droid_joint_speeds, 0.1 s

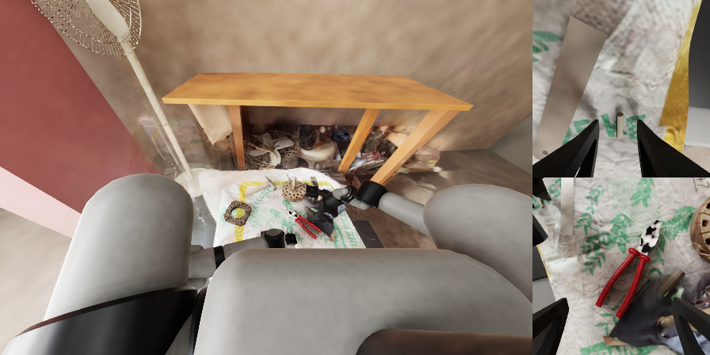R joints -1 68 -25 -138 1 45 -49, 399 -153 165, 11 40 -91, 97 -26 0, 89. L joints -6 31 -70 -110 -43 74 -49, 291 40 16, 0 1 -100, -99 -15 0, 33. Torso joints 333. Base. Camera 63 60 717, 69 -1 -72, 0 -100 1

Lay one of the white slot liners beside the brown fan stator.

[0.00, 0.00, 0.00, 0.00, 0.00, 0.00, 0.00, 0.01, 0.02, -0.02, 0.02, 0.06, 0.00, -0.02, 0.02, 0.64, 0.000, 0.000, 0.000, 0.00]
